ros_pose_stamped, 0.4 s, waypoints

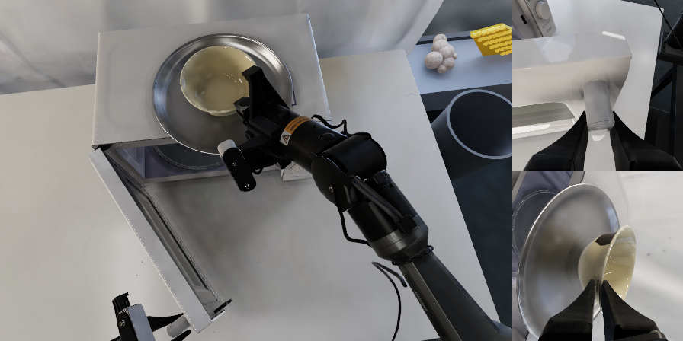R 463 -39 330, 71 46 -54, 48 24 84, 6. L 149 101 194, 27 -70 -67, -93 -36 0, 21. Camera 197 -30 781, 34 -4 -94, -11 -99 0
right_pose: {position: {x: 0.4631, y: -0.0391, z: 0.3300}, orientation: {x: 0.439, y: 0.758, z: 0.429, w: 0.218}}
right_gripper: {position: 0.0062}
left_pose: {position: {x: 0.1491, y: 0.1012, z: 0.1935}, orientation: {x: 0.754, y: -0.514, z: 0.336, w: 0.232}}
left_gripper: {position: 0.0207}

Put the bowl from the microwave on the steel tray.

right_pose: {position: {x: 0.4703, y: -0.0391, z: 0.3126}, orientation: {x: 0.444, y: 0.762, z: 0.421, w: 0.211}}
right_gripper: {position: 0.0000}
left_pose: {position: {x: 0.1491, y: 0.1012, z: 0.1935}, orientation: {x: 0.754, y: -0.514, z: 0.337, w: 0.232}}
left_gripper: {position: 0.0005}
